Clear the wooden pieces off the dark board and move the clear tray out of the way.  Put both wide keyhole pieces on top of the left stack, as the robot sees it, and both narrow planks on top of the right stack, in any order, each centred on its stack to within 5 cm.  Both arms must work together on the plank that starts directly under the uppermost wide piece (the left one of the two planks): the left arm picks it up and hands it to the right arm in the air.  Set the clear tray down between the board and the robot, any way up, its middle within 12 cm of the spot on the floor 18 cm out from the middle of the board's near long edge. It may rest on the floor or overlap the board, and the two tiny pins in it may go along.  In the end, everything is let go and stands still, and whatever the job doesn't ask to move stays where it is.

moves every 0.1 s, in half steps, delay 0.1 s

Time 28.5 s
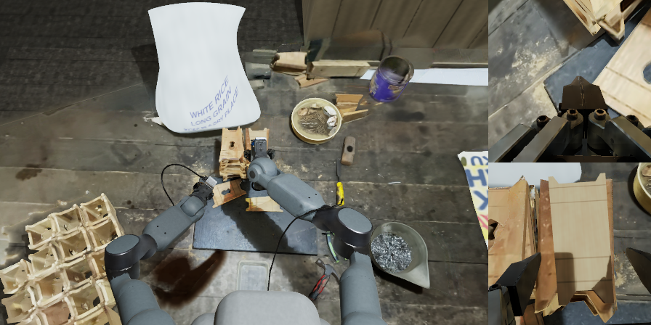C564 R509823418499574567600499502078e570743307 L455864402513574566578533447000e409753292

hold
hold
hold
hold
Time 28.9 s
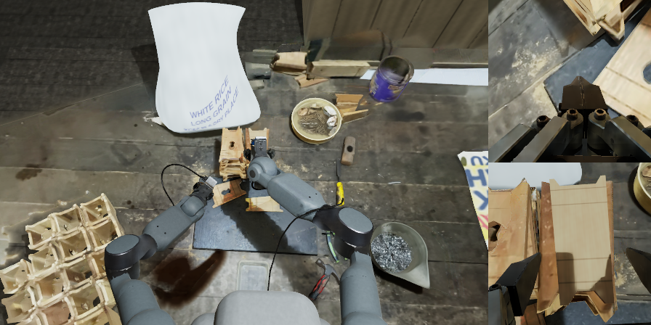C564 R509823418499574567600500502078e570743307 L455864402513574566578533447000e409753292

hold
hold
R509500479500492496494 L501518510
R517500459500484494494 L502538522
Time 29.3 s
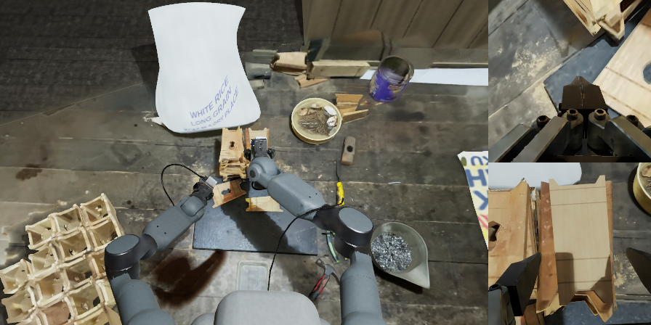C564 R509823417499574567600499503077e572742307 L455865403514573566578533447000e410754293

R526502442499478492486 L496548522500498500500
R519506430497472492489 L485548519
R512508437498476494493 L483540513
R514514439498476494487 L486534507
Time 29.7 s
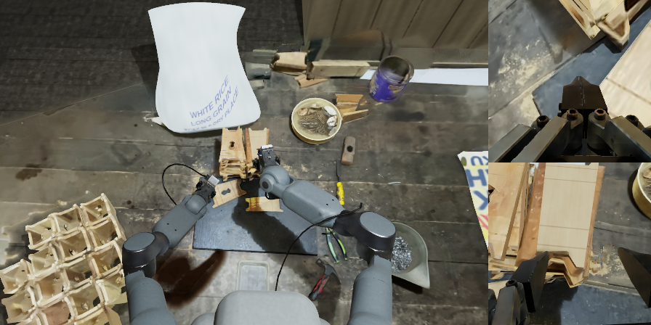C564 R516823407494575566598493517064e586741303 L457873407515573567579532448000e420758295

R515520435497470492489 L488532503
R517518451497478492492 L490522499
R515524457499478492487 L490516497
R515534455499468492489 L492516499
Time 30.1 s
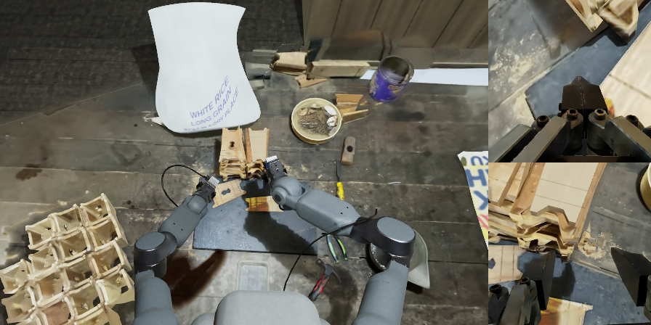C564 R520826397487576564593488534051e597738299 L456877408514573567579532448000e426760296

R525544460497474492487e532474494 L505514480
R518536475499482492493e514476503 L507506463
R507528483500482494491 L517504451
R513534481498482494494 L528502448
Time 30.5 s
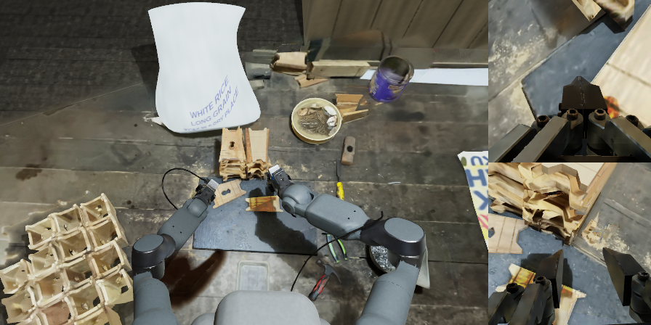C564 R523833390479577560585484550037e602734298 L456878405512573567579534449000e424761294

R517538491500484494490 L532504446
R516542493500484494493 L532506444
R516544493499484492490 L532504446e476514470
R512544493499484492494 L534506445e480514469
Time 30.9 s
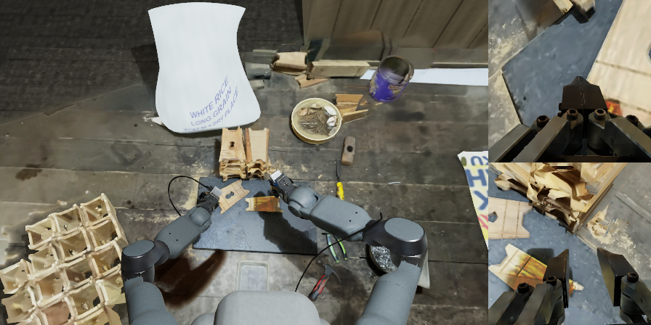C564 R526840388475578557578481560026e603734298 L460878396513573567579534449000e417761290

R510548497500484494491 L524482464
R510552499500484494494 L513458485
R514556497498486494490 L518450499496504494518
R512556497498486494493 L532456498491512489518
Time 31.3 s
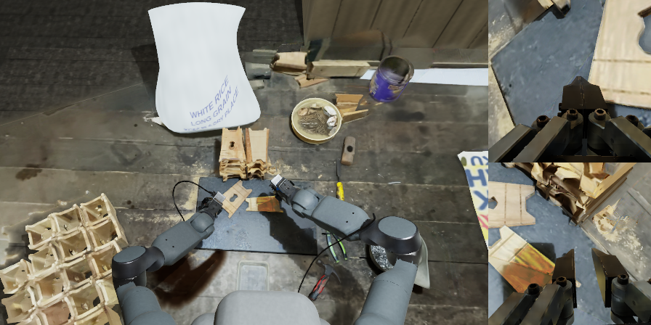C564 R528849388471579554569478569016e600735299 L464875389514574565579532447002e411761287

R512544499500488494494 L536468495489516485536
R510536499500490494500 L530476494489516485525
R506530500500492496500 L531482492487516487536
R504530498498492496500 L531482492487516487525
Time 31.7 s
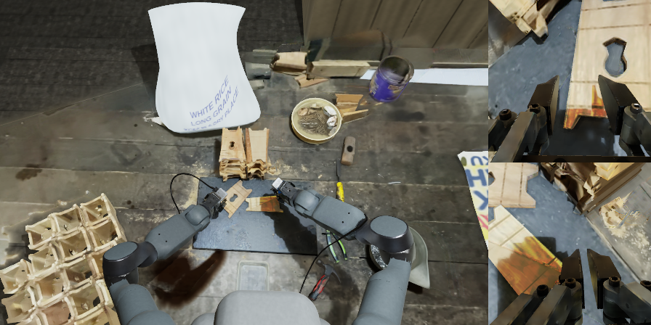C564 R530857388470580552562475574008e596737301 L471869388529577557575518437040e407756288

R506532496498492496500 L524486494491512489525
R506530498500492496500 L510492497493508492514
R506530498500492496492 L508496495494508494518
R506528498498492498492 L508492499494508494513
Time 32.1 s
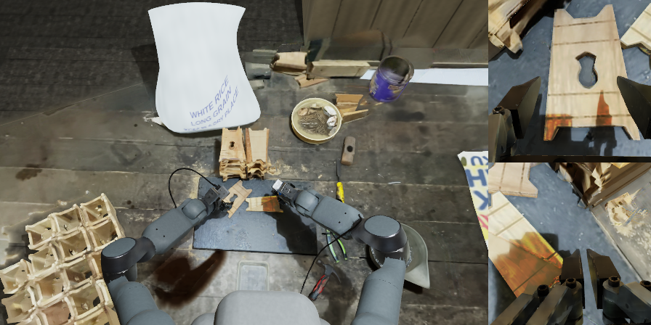C564 R530862388469581549557474578005e593739301 L477866386540578548570507429071e407753291

R504520498e494516494 L506494500496504496508
R506512498e500512494 L506496500498504496513
R500504498 L512496495496506496511
L508496499496504496508
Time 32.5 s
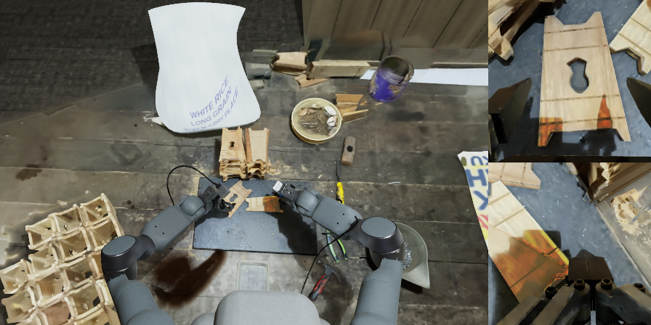C564 R531864388468582548554474580000e592741301 L479865386545578544568502426087e407752292

L510494499496506496513
L508496497496506496511
L508496499498504496508e504504500
hold
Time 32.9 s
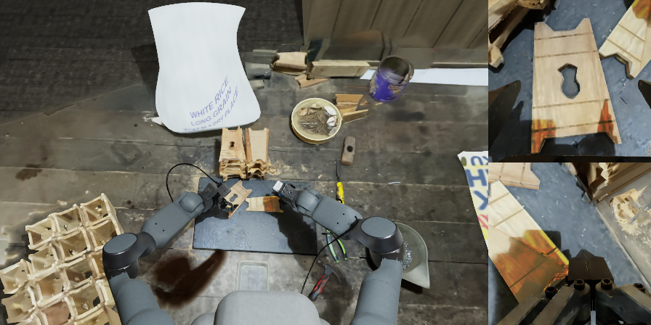C564 R531864388468582548554475580000e592741301 L481864385549578539565498424100e408752293

hold
hold
hold
R499520508 L505522512498496500500
R499540516 L512540523500490500500
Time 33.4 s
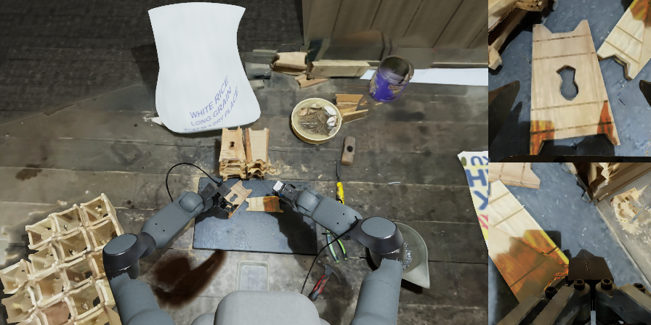C564 R531865388468582548555475580000e591742301 L482864386550577539565497424101e409753293

R501554518 L510542523500488500500
R508556522502498498500 L499538520500490502500
R511546515 L498532524500490502500
R513536509 L502532522500490500500
